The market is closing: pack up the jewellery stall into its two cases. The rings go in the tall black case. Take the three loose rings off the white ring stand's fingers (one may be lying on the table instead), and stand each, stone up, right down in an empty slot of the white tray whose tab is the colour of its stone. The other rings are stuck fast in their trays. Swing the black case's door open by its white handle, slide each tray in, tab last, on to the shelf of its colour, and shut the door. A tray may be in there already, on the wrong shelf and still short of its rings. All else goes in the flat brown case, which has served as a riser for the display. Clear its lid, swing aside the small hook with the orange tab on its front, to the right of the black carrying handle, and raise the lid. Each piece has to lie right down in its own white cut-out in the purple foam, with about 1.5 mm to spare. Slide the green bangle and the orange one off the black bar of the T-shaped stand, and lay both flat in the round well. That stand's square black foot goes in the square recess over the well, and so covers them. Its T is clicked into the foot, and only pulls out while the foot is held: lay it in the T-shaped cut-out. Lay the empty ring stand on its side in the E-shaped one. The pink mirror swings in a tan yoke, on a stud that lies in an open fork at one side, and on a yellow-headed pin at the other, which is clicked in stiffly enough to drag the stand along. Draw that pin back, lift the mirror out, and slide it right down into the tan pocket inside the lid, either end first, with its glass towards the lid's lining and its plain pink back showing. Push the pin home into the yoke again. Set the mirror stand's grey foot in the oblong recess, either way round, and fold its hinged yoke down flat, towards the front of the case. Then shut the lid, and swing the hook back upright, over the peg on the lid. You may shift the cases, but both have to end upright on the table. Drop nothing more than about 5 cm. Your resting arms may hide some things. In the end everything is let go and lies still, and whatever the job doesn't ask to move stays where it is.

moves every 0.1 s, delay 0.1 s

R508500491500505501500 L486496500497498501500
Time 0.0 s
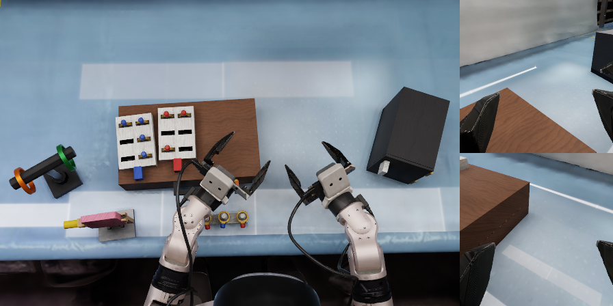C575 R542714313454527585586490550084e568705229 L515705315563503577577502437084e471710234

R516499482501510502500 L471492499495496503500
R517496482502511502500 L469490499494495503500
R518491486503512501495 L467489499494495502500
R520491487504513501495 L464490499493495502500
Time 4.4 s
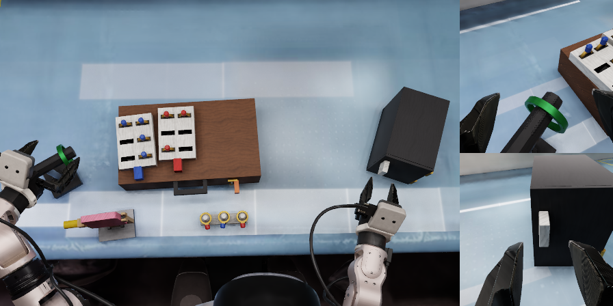C575 R579712299532520593595501467037e552706212 L423700312533547581593499463084e436685238

L497496500
L498498500
hold
hold
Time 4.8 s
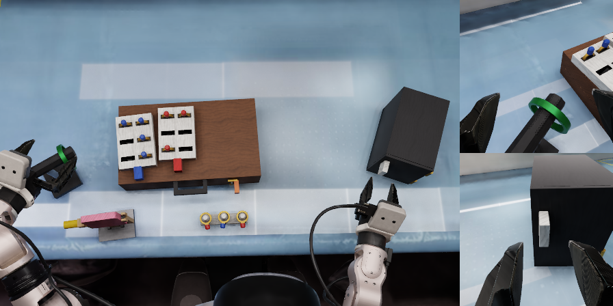C575 R579712299532520593595501467037e553707213 L422699312532547582593500464084e436685238

hold
R502501507
R504503512
R505504514
R507504511
R505502508
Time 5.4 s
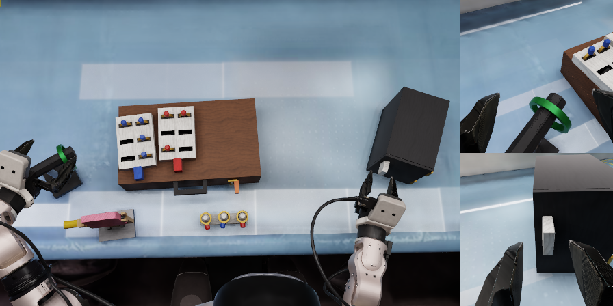C575 R579713302531520593595502468037e553708216 L422699312532547582593500464084e436685238

R505502507
R504502508
R505501509
R505501508
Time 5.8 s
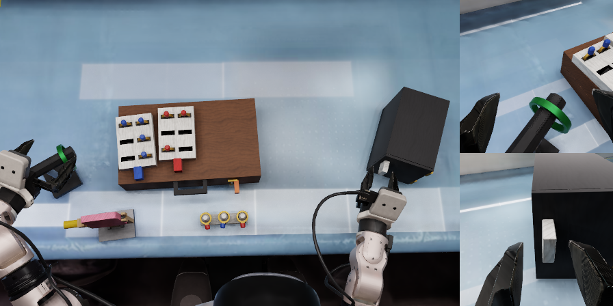C575 R580714305531521593595501468037e554708218 L422699312532547582593500464084e436685238

R504500506
R503499504500501499463
R502497503500501499463
R502497501500500499477
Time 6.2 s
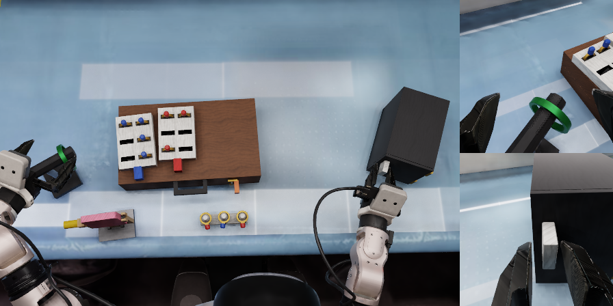C575 R581714307533521592594501466010e555709220 L422699312532547582593500464084e436685238

R501498501500499499491
R501498501501499500491
R501498501501500500491
R501498501
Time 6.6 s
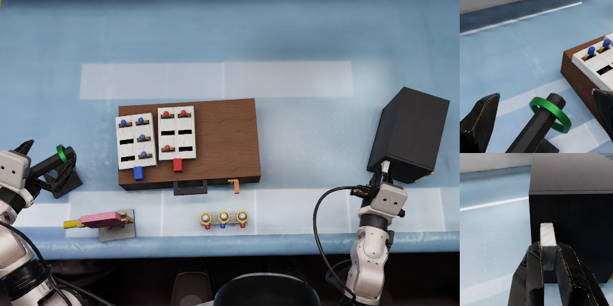C575 R582714307532522592594500467010e555709220 L422699312532547582593500464084e436685238

R501498501
R501498501
R501498501
R500498501
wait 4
R499499497500496500491
R498500494500491500491
R498500491500487500491
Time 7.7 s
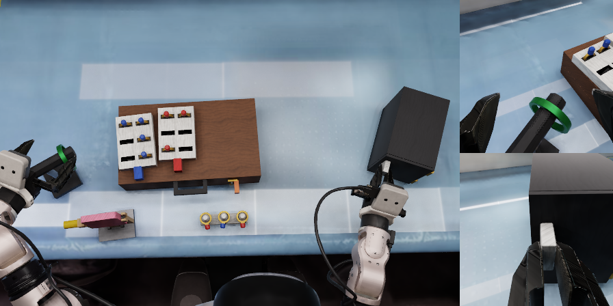C575 R582714306531522593595500469010e556708220 L422699312532547582593500464084e436685238

R498500490500486500491
R498500490500487500491
R498500490500487500491
R499501489500487500491
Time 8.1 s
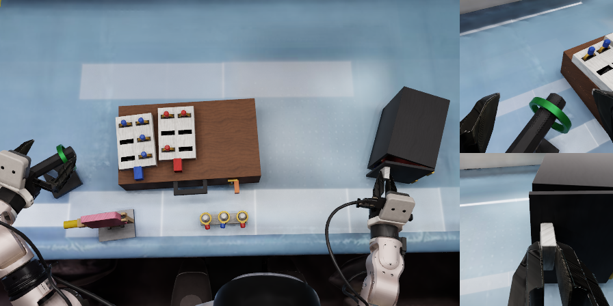C575 R581714303516522596599500483010e560706215 L422699312532547582593500464084e436685238

R499501489500486500491
R500501489500486501491
R500501489500486501491
R501501488500486501491
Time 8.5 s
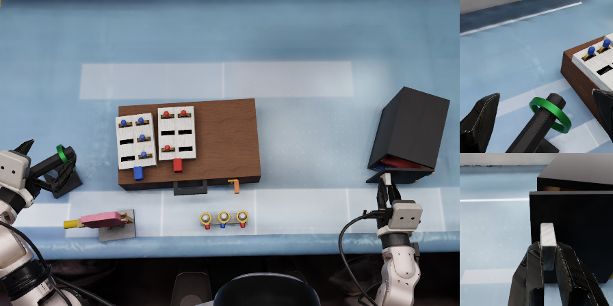C575 R582714300499521598600499501010e565703212 L422699312532547582593500464084e436685238

R501501488500486501491
R501501488499486501491
R502501488499486501491
R502501488499486501491
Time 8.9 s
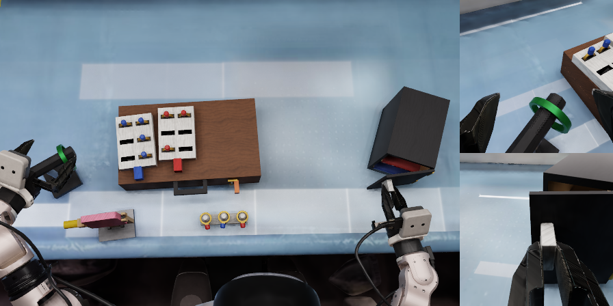C575 R582714297486521597599499515010e568701211 L422699312532547582593500464084e436685238

R503501488500486501491
R503502488500486501491
R503502488499486501491
R504501488499487501491
